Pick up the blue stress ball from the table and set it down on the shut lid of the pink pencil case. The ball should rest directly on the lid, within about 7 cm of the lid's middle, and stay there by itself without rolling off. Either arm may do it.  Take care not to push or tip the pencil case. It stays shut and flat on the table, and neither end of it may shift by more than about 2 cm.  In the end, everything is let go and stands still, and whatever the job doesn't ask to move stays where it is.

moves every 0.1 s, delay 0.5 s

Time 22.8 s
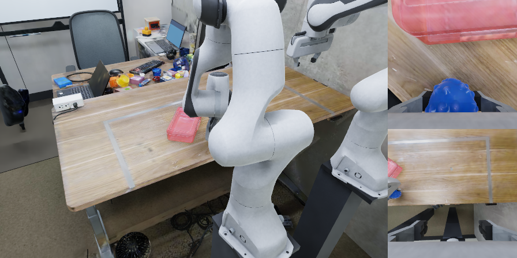C537 R611608503500600501590500543079e662523398 L520678475500600500531500595054e523532417

L496449502
L490439505
L484434508
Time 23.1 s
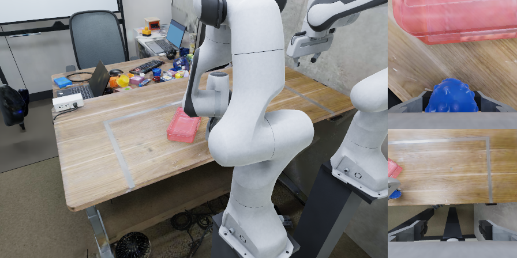C537 R611608503500600501590500543079e662523398 L520678475500600500531500595054e523531417

L472440515
L464449522
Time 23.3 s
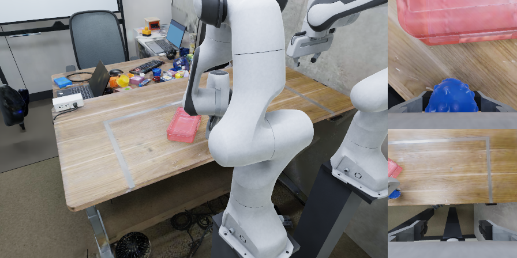C537 R611608503500600501590500543079e662523398 L520675475500600500531500595054e524529414

L459468529
L458484534
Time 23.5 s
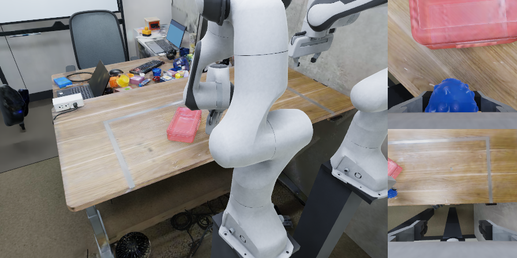C537 R611608503500600501590500543079e662523398 L519669476500600499531501595054e525526409

L461497535
L461509536
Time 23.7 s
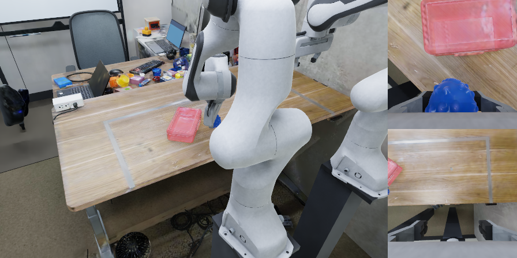C537 R611608503500600501590500543079e662523398 L516659477499600500531501595054e527522402

L460518538
L461524539
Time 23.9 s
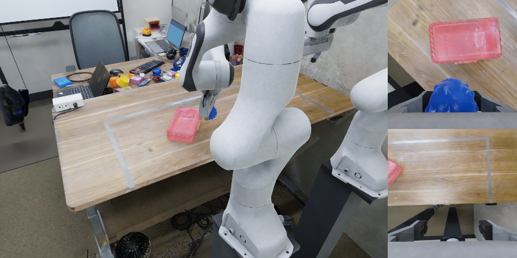C537 R611608503500600501590500543079e662523398 L510649480498600500531500595054e529520395

L470523532
L475527528
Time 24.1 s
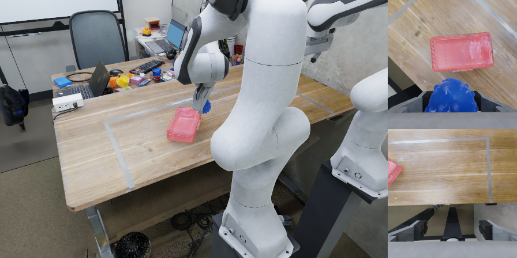C537 R611608503500600501590500543079e662523398 L504645483497600501531500595054e528520395

L480528524
L481528522
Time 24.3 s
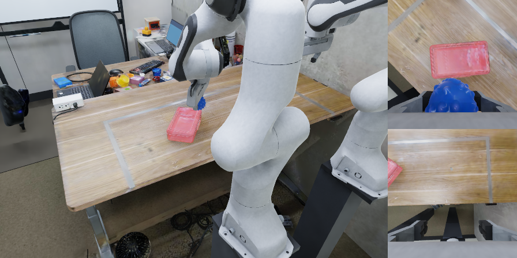C537 R611608503500600501590500543079e662523398 L499644486498600502531499595054e526521397

L482527521
L483524519
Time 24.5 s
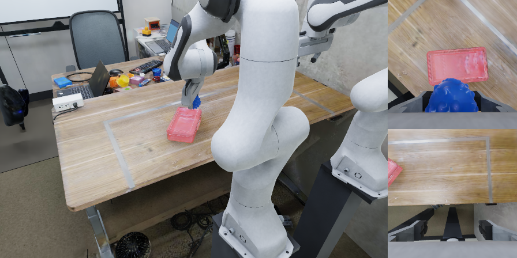C537 R611608503500600501590500543079e662523398 L494646490499600501530499595054e523523401

L485524517
L487523515
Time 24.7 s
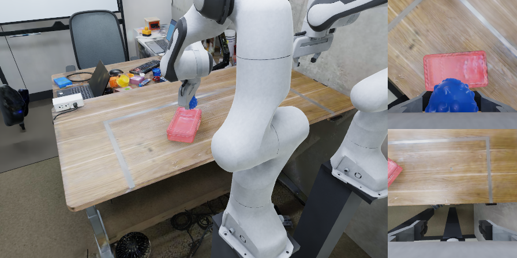C537 R611608503500600501590500543079e662523398 L492649492500600501530499595054e521524404

L489523514
L490523514
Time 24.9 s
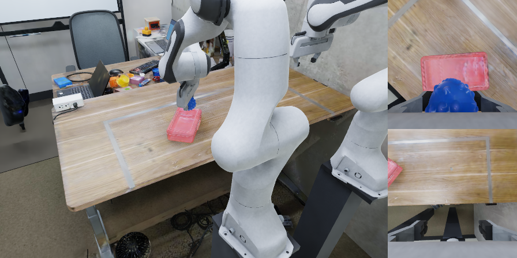C537 R611608503500600501590500543079e662523398 L491651493500600500530500595054e519526406

L490523513
L490522513
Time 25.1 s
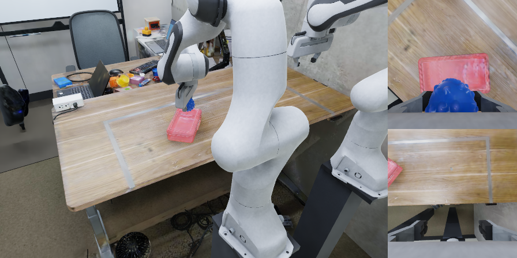C537 R611608503500600501590500543079e662523398 L490652494501600500530500596054e518527408

L490519513
L491517513
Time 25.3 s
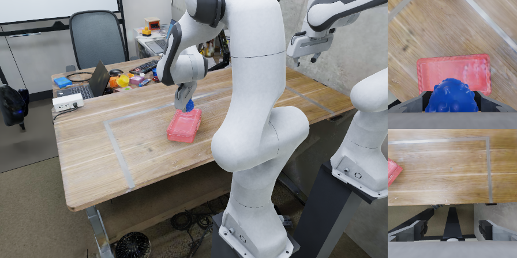C537 R611608503500600501590500543079e662523398 L489654494501600499529500596054e517528409

L491515513
L491514513
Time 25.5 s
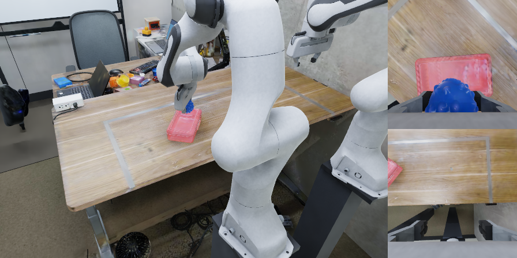C537 R611608503500600501590500543079e662523398 L489655494501600499530500596054e517528410

L491514513
L491514512
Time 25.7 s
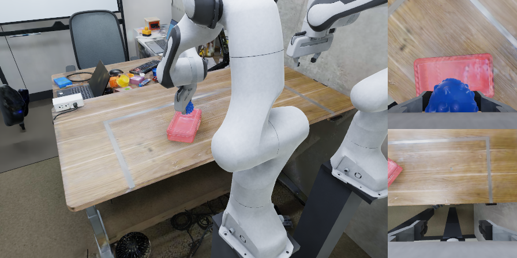C537 R611608503500600501590500543079e662523398 L489656494501600499530500596054e517529410

L493514510
L496512507
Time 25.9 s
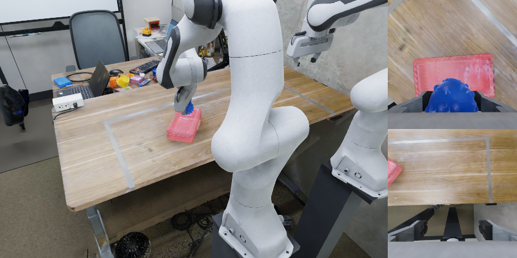C537 R611608503500600501590500543079e662523398 L489656494501600499530500596054e516529411

L500508504
L502503502
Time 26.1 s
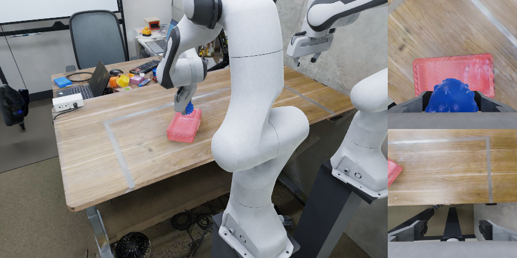C537 R611608503500600501590500543079e662523398 L489656495501600500530500595054e516529411

L503498501
L502495499
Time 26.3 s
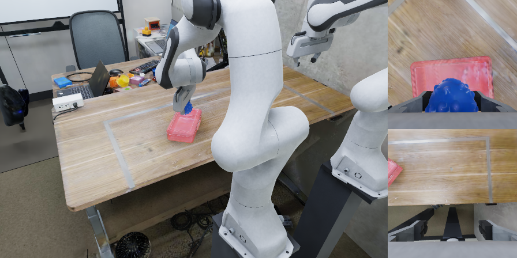C537 R611608503500600501590500543079e662523398 L487658496500600501531499595054e515530413

L501495498
L501496497
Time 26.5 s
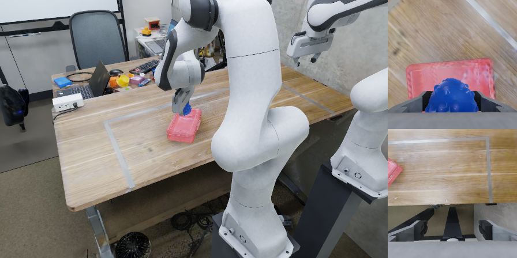C537 R611608503500600501590500543079e662523398 L486660497500600500531500595054e514532414

L500496497
L501496497
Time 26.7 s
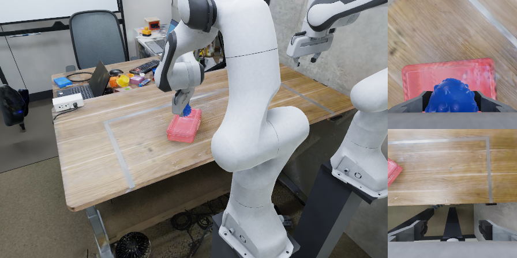C537 R611608503500600501590500543079e662523398 L487661498500600500531500595054e514532415

L501496497
L501496497
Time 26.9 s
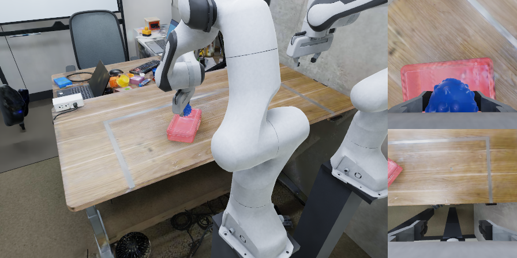C537 R611608503500600501590500543079e662523398 L487661498500600501531500595054e514532415

L501497496
L502498496
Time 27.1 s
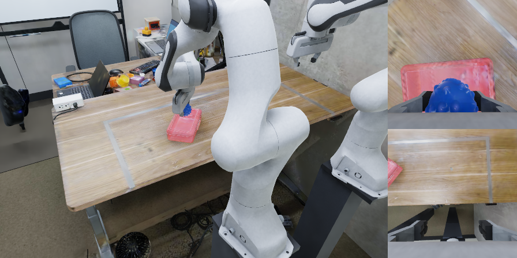C537 R611608503500600501590500543079e662523398 L487661498500600501531500595054e514532415

L502499495
L502500496
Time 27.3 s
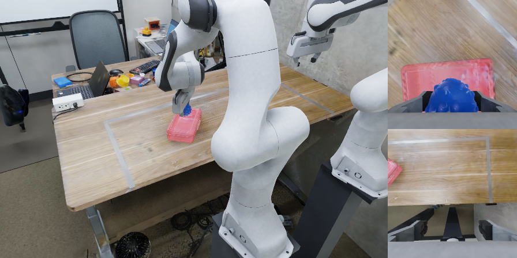C537 R611608503500600501590500543079e662523398 L487661498500600501530499595054e514532415

L501500497
L501500498
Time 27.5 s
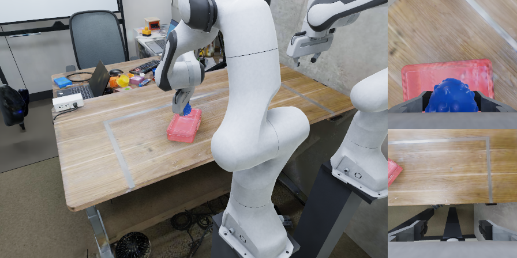C537 R611608503500600501590500543079e662523398 L487660499500600501530499595054e514532415

hold
hold
